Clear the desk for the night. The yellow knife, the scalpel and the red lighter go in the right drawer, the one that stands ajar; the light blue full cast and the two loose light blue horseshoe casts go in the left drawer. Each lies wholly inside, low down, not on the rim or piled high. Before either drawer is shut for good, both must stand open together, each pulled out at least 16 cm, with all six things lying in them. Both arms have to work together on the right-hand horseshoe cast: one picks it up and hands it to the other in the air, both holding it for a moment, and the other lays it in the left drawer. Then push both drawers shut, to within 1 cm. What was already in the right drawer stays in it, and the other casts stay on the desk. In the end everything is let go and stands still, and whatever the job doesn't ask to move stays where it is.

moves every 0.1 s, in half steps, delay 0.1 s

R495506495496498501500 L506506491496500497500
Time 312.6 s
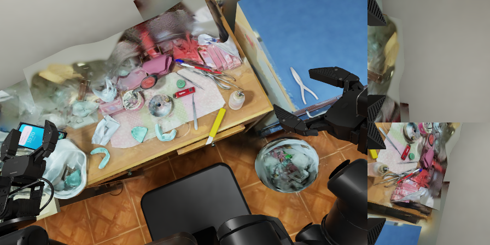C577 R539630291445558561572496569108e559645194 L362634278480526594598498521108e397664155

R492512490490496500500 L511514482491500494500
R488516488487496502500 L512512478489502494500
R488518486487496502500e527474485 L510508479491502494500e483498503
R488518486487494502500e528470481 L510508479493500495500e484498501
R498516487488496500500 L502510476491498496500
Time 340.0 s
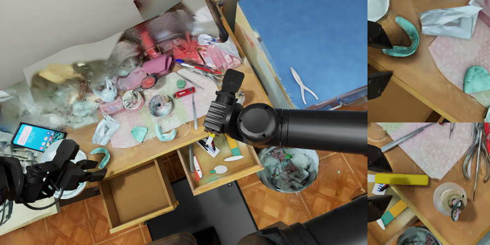C577 R500683275496600502592505461041e577591246 L390684239509599508584497445041e335574187

R497500508 L495500507500504502500
R499500508498502498500 L497500508
R499500506 L497500506
R499500506500502498500 L497500504500502500500
R501502506 L497500504
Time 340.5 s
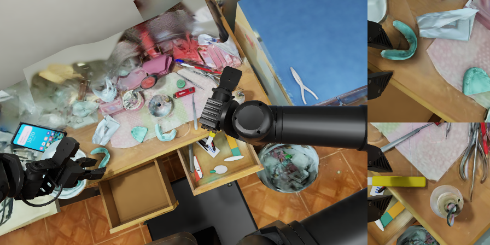C577 R499683277497600502592504460041e576591249 L389684240508599508583498444041e335573188

R499502504498502498500 L497500506500502502500
R501500504 L497500506500504502500
R499500506501502496500 L497500504
R499500506 L497502504
R499500504 L497502504
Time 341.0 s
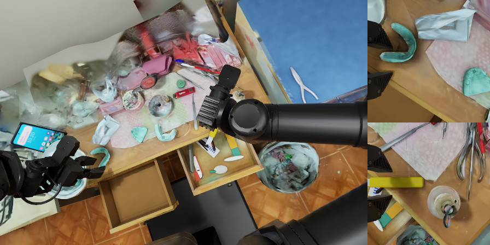C577 R498683278499600503591502459041e574591251 L388684241507599508581499442041e336573189

R502502502 L497500504502502500500
R501502504498502498500 L499500504
R499500504 L499500504500502500500
R499500506 L499500504
hold
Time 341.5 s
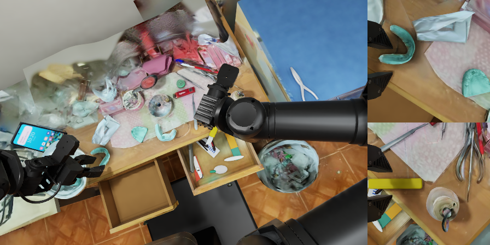C577 R498684279500600502591501458041e573592252 L387684243507599509581499441041e336573189

hold
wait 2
R502508500 L500508500
R502514500 L500516502
R501520496 L502518500
R503520496498500498500 L502516498500500502500
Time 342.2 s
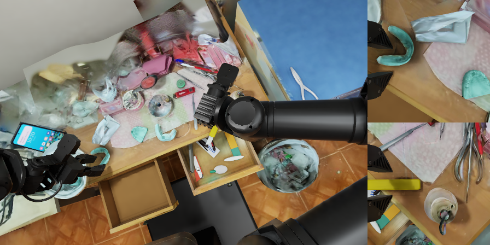C577 R498685280500600502591501458041e573592253 L387686243507599509581499441041e336574190

R503518496 L500516500
R502516498 L500514500
R503516496 L500514500
R503514496 L500512500
R503512496 L500510500
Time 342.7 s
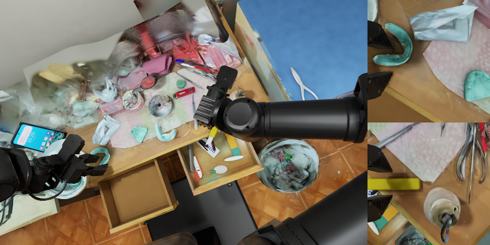C577 R498689279501600502591500458041e572593254 L388690243506599509580500441041e336575192

R502512498 L500510500
R502512498 L500510500
R501510496 L498508500
R501510496 L498506500
R502510498 L500506500
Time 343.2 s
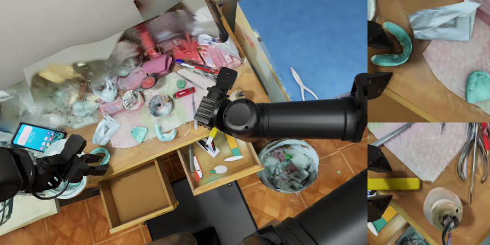C577 R498690279501600502591500458041e571593254 L388691243506599509580500441041e337576193

R502508498 L500506500
R503508496 L500506500
R501508496 L500508500
R503508496 L500508500
R502508498 L498506500
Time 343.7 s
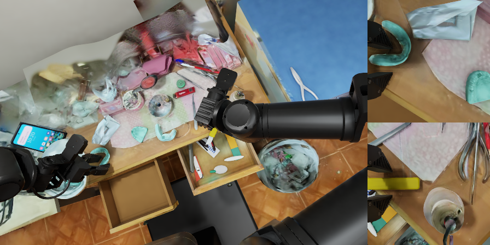C577 R498692279501600502591500458041e571594255 L388693243506599509580500441041e337577193

R502510498 L498506500
R500508498 L500504500
R502506498 L500504500
R502508498 L500506500
R503508496 L500506500
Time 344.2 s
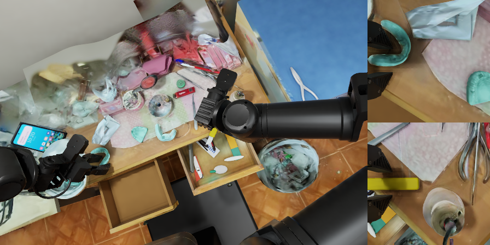C577 R498693279501600502591500458041e571594255 L388694244506599509580500441041e337577194

R501506496 L500504500
R500504498
R502504498500500498460 L498502500500500500460
R502504498500500498460 L498502500500500500460
R501504496498500500469 L500502498498500500469
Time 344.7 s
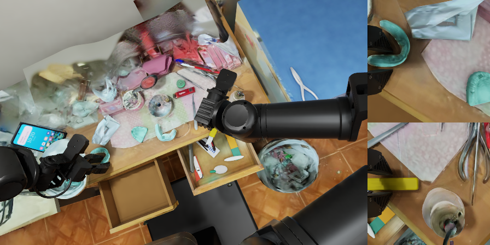C577 R498693280501600502591500458022e570594255 L387693244506599509580501440021e337577194

R501502496498500500479 L501500496498500500480
R503502496498500500479 L501498496500500500479
R503502496498500500479 L500498498500500500479
R501502496
R501502496
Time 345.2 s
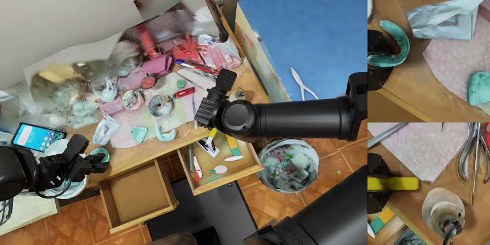C577 R498693280501600502591500458022e571594254 L388693244506599508580500440022e337577194

R501502496
R501502496
R501502496
R503502496
R501502496
R501502496
R503502496
R501502496
R501502496
R501502496
R501502496
R504492491498496502490 L501494496
R507482483497490504490 L503488492
R507474485499488506490 L504484491
R504472491499490506490 L503484492
R503474494499492506490 L501484494
R506476489498486510490 L504486491500498500490
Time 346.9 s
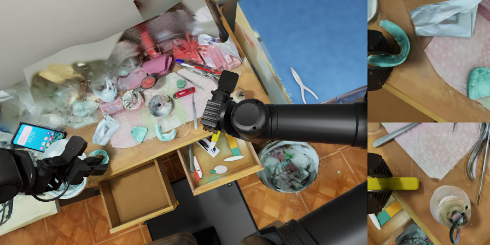C577 R500689274497600498594502467022e575592249 L388690241506599508580500440021e336575192

R507478485496480513490 L506488487
R509480485496480513490 L507490485
R507484495499482508490 L507492481502498500490
R507488495501482506490 L509494475
R505488495501480506490 L513494472500496500490
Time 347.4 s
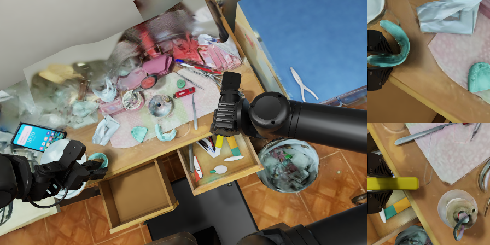C577 R501685269489599492598510485022e580590242 L390688237506599509581500442021e335575189

R506490499501484504490 L510496477
R504490501504484503490 L510498477
R504492499504482501490 L511498475500498500490
R504492499504480501490 L511498474
R504492501504482503490 L510500477500496500490
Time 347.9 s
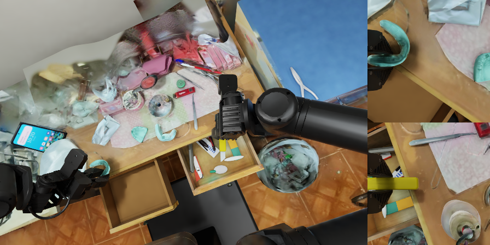C577 R503684266488599490599512503022e581590241 L393687231506599509583500444021e334576186

R504492501504484503490 L511500475
R504492501504482501490 L511500474
R502492498504480501490 L513500472500498500490
R502494500506482501490 L511500475
R502494500506482499490 L511504474498496500490
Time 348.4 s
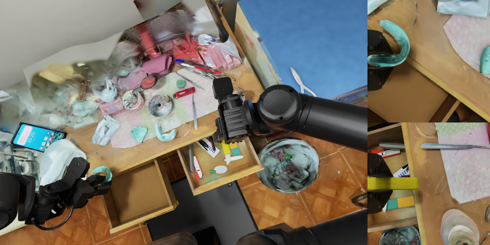C577 R504683264489599490597513519022e581589240 L396687225505599509584501446021e333577182

R500492498504478499490 L511504474
R501492496506476501490 L513506472500498498490
R502494502506484501490 L510504477
R502494498504482499490 L510508477500498500490
R503494496506476499490 L510510477
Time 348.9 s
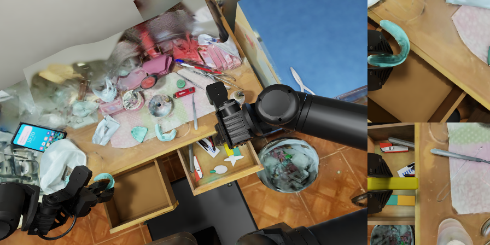C577 R505682262491599490592512537022e581589241 L398688220505599510586501448021e332579180

R501492496506474499490 L511512472498498500490
R499492496506472499490 L511514474
R498494498508472499490 L511518475500498500490
R499494496506476501490 L508518477
R501496496506474501490 L508520479498498500490
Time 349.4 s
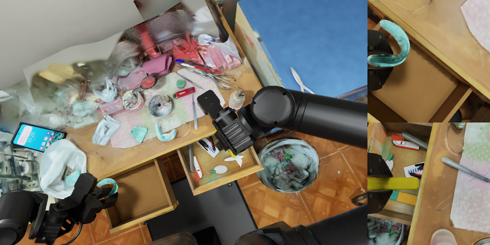C577 R506681259494600492581509557022e580589243 L401692214505599510587501450021e331583179

R501498496508472499490 L507522481
R499496496506474499490 L507524481
R499498496506476499490 L507526485
R500502498506476499490 L504528487
R499504494506476499490 L502530488500498500490
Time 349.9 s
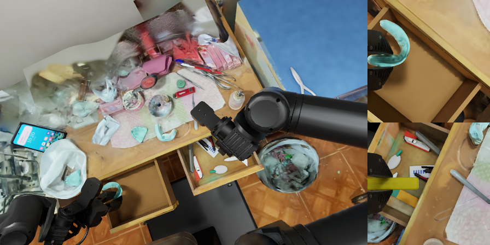C577 R507682257497600495566506575022e579589244 L402697211505599509587500450021e331587180

R498502498506484499490 L502522490
R499510496504484501490 L501522492
R501522496504482501490 L498526498
R501526492504480499490 L499530494
R502524490502482498490 L501528494
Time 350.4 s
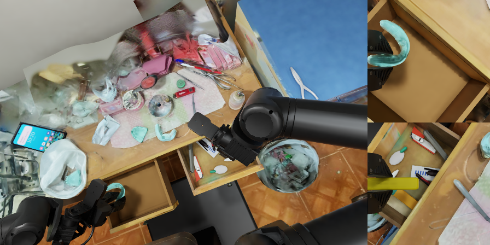C577 R507686256498600499554502584022e578590246 L403704209505599510587501451021e331590181

R499524494500490498490 L501522494
R500526498 L501516496
R500530500 L501516496
R500530502 L498516498
R498530502502498500490 L499516496
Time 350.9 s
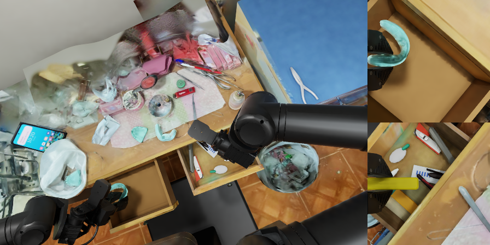C577 R508693255499600499550501587022e576591248 L403708209505599510587500451021e332593183

R498530502 L500514498
R500528498 L501514496
R500528500 L498514498
R500518502 L498510498
R498516502 L500510498
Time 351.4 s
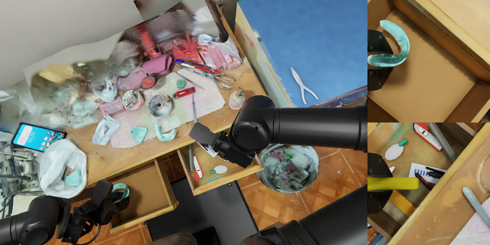C577 R508699255499600500549501587022e575593250 L403711208505599509587500451021e332594184

R497520504 L500512498
R500522500 L498512498
R500520500 L498510498
R498518502 L500510498
R497518504 L500510498
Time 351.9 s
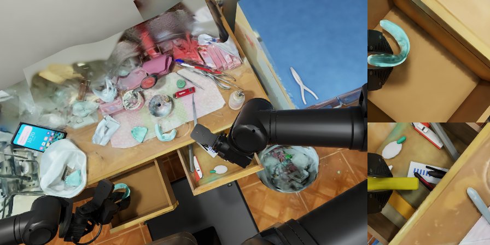C577 R508704255499600500549501587022e574594251 L403713208505599509587500451021e333596185

R497516504 L500508498
R500514502 L500508500
R498512502502498500490 L498508500
R498510502 L498506500
R497510504 L500506498
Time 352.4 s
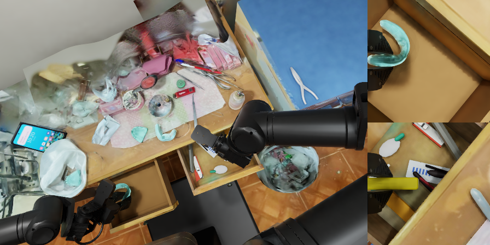C577 R508707255499600500548500588022e573595252 L403715208505599509587500451021e333597186

R499510504 L500506498
R497508504 L498506500
R498506502 L498506500
R497506504 L500504500
R497506504 L500504498
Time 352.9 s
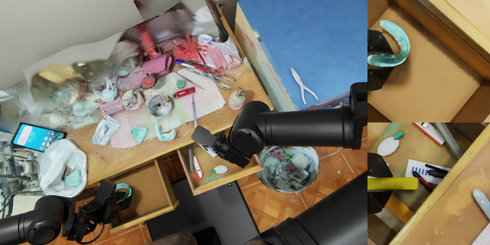C577 R508709255499600500548500588022e572596252 L403716208505599509587500451021e333597186

R497506504 L500504500
R497506504 L498504500
R497504504 L498504500
R497504504 L500504500
R497506504 L500504500
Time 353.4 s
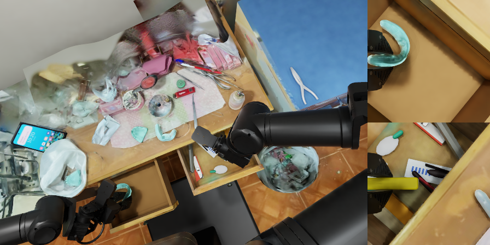C577 R508711255499600500548500588022e572596253 L403716207505599509587500451021e333598186

R497504504
R497504504 L500504500
R497504504 L500506500
R497506504 L500506500
R497506504 L500506500
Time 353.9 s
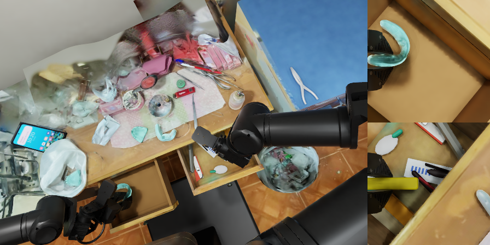C577 R508712255499600500548500588022e572597253 L403717207505599509587500451021e333598186

R497502504
R497500504500500500514 L500502500500500500514
R497500504500500500513 L500500500500500500513
R497500506502500500510 L500500500500500500511
R497498506
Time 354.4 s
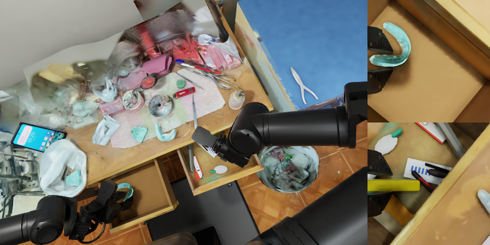C577 R508712255499600500549501587032e571597253 L403717207505599509587500451032e334598187

R497498504
hold
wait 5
R500488502 L500492502
R500476502 L502484502
R502472502500498500500 L502478502
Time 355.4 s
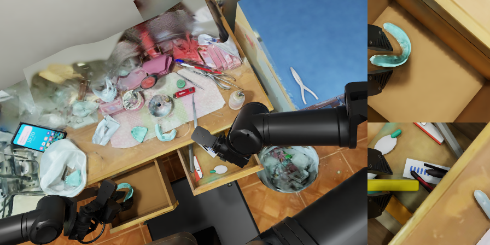C577 R507710255499600501548500588032e572596253 L403716207505599509587500451033e333597186

R502470502 L502476502
R500470502 L501476504
R500470502500498502500 L501476504
R500470502 L499476504
R502478500 L499482504
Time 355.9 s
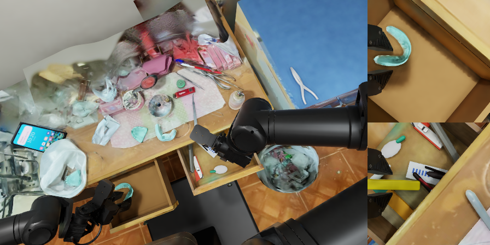C577 R507703255498600500547501588032e574594251 L403711208505599509587500451033e333594185

R499480506502496502500 L501478504
R496476509501492506500 L501472504
R492474513503490509500 L503468507
R493472515503490507500 L501470508
R494474511501490506500 L501472506
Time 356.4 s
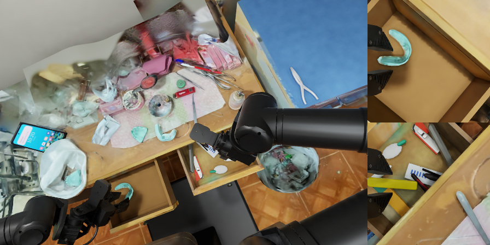C577 R506697257493600501540502591032e577591247 L404705209505599509587500451033e332591183

R493478517501488508500 L502472511
R491482519503486509500 L506472513
R490484523502486511500 L505472517502500498500
R491484517500484510500 L503474515
R494486519503486509500 L505476519502498498505
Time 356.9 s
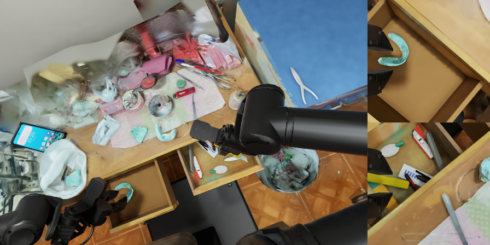C577 R503692262484599500528505596032e579590243 L404698211505599509588500452033e332587183

R491490517503486509500 L508480524504498499505
R491490517502486511500 L508482526
R489490516500486510500 L508482524
R496494509501492506500 L503486519
R497496508501492506500 L502490521502500500506
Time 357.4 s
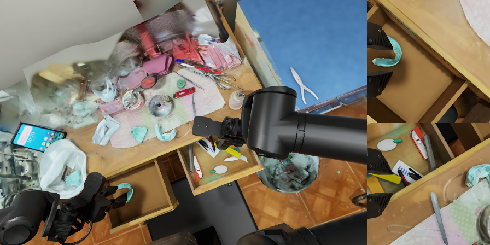C577 R500689266476597500515504599032e582589239 L406694216506599511588500452038e333585186

R495496507499490506500 L506492525502498500506
R494498511499490506500 L508492532504498499505
R493498515501490508500 L507492530
R498498514501490508500 L507492528
R501500506499494504500 L504494521
